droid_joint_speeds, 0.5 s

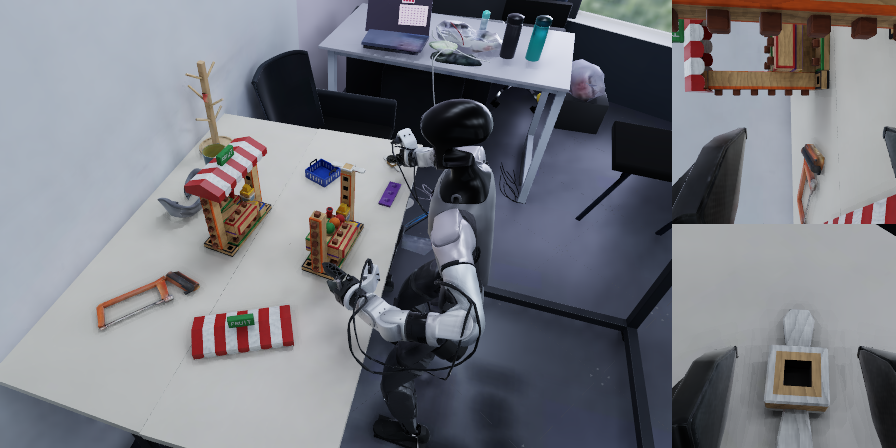R joints 5 -29 -38 -13 46 42 -17, 229 -424 41, 68 -54 -49, -63 -78 -1, 50. L joints 25 65 12 -16 31 -29 10, 253 192 115, 83 -54 -16, -19 0 -98, 57. Camera 13 864 972, 23 -68 -70, -95 -31 0

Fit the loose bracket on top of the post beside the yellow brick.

[0.00, 0.00, 0.00, -0.01, 0.00, 0.01, 0.00, 0.40, 0.00, 0.00, 0.00, 0.00, 0.00, 0.00, 0.00, 0.30]
